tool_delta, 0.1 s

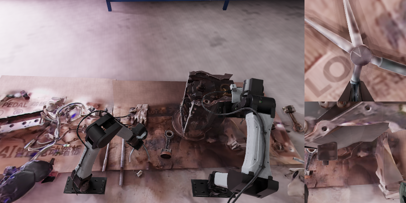R 338 667 402, 1 89 45, 100 0 -2, 98. L -130 1101 409, 7 99 15, 80 3 -60, 7. Camera 1134, -2 82 57, 100 2 0

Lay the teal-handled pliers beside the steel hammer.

R500500500 L504504505499501502493
